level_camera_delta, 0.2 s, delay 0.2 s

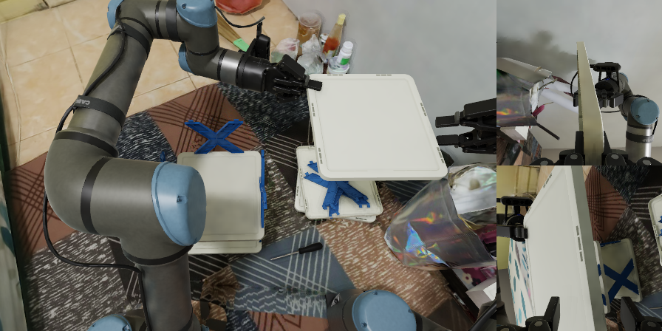R 388 494 333, -83 50 24, 48 87 -14, 57. L 150 504 455, 95 -2 -32, -2 -100 1, 14. Camera 943, 0 89 46, 100 0 0

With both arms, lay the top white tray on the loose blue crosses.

R509460497500500500501 L491500488500487500486
